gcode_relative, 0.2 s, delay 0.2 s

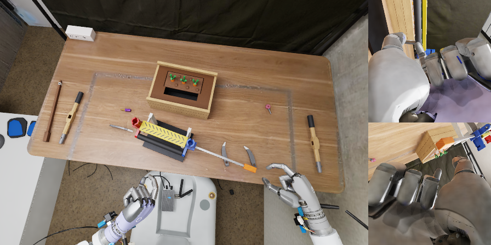R 364 -329 207, 31 81 -51, -94 34 -2, 30, tips -63 -140 230, -59 -179 231, -30 -142 132, -10 -145 128, 10 -152 121. L 315 89 168, 93 15 -32, 33 -71 62, 23, tips -54 156 214, -53 188 216, -24 158 120, -4 160 116, 15 166 107. Camera 337 -46 882, 26 2 -96, 8 -100 0

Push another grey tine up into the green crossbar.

T1 G91 G1 X0.0 Y0.0 Z0.0 A-0.1 B0.1 C0.0 S32.8
T2 G91 G1 X35.4 Y39.4 Z-17.7 A0.7 B4.3 C6.0 S24.9
